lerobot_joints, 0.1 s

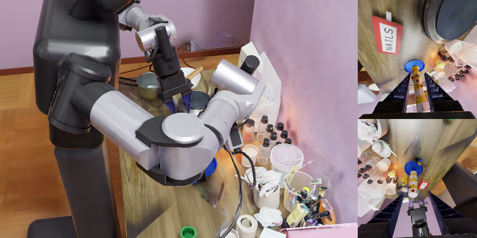R joints -73 -71 60 -111 -107 70 38, 317 -105 247, -10 36 -93, -96 -28 -1, 68. L joints -29 57 -42 -140 46 80 -87, 273 100 141, 23 -26 -94, 95 25 17, 38. Camera 104 -983 1110, 11 73 -67, 99 -14 0
{"right_j1.pos": -73.3, "right_j2.pos": -70.9, "right_j3.pos": 59.6, "right_j4.pos": -110.8, "right_j5.pos": -107.5, "right_j6.pos": 70.4, "right_j7.pos": 37.5, "right_grip.pos": 65, "left_j1.pos": -29.2, "left_j2.pos": 56.8, "left_j3.pos": -42.1, "left_j4.pos": -140.1, "left_j5.pos": 46.1, "left_j6.pos": 80.5, "left_j7.pos": -86.8, "left_grip.pos": 37}

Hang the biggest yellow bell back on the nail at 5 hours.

{"right_j1.pos": -71.7, "right_j2.pos": -72.3, "right_j3.pos": 57.6, "right_j4.pos": -110.9, "right_j5.pos": -108.1, "right_j6.pos": 71.7, "right_j7.pos": 36.1, "right_grip.pos": 66, "left_j1.pos": -28.1, "left_j2.pos": 59.0, "left_j3.pos": -40.6, "left_j4.pos": -141.4, "left_j5.pos": 47.6, "left_j6.pos": 79.6, "left_j7.pos": -86.4, "left_grip.pos": 38}
